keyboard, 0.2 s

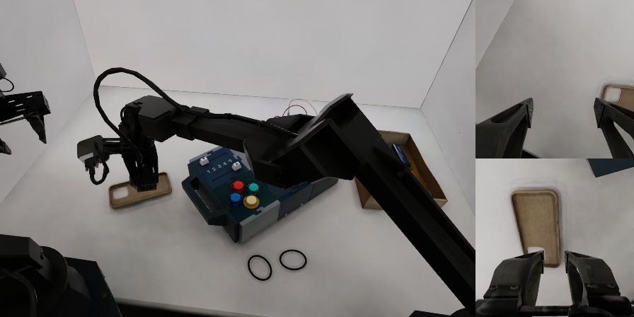R -219 509 414, -25 97 7, 30 15 -94, 24. L -433 406 431, -7 99 15, 89 -1 45, 59. Camera 586, 0 72 69, 100 0 0

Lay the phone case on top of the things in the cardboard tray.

R> a1 f16 q1 x1 L> x1
